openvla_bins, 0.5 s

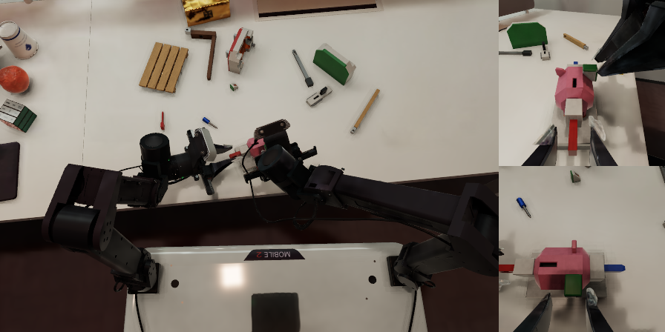R 51 -32 862, -26 -39 88, 93 -35 12, 27. L -49 -28 885, 91 -23 34, 35 88 -33, 29. Camera 902, -1 -33 -95

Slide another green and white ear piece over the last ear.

130 131 119 130 128 128 82 128 128 128 128 128 128 89
